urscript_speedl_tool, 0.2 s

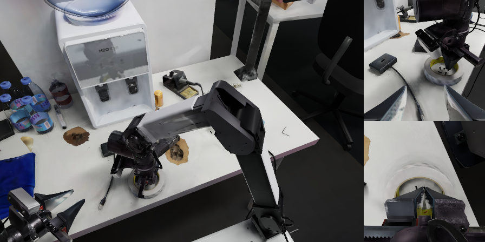R -100 687 355, 1 100 -1, -11 -1 -99, 2. L -260 561 247, 54 32 78, 82 -1 -57, 39. Camera 706, 0 75 66, 100 0 0

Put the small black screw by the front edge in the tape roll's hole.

speedl(in_tool([0.003, 0.003, 0.006, -0.01, 0.02, 0.01]), a=5) # right
rq_move(210) # right
speedl(in_tool([0.000, 0.000, 0.000, 0.00, 0.00, 0.00]), a=5) # left
rq_move(139) # left
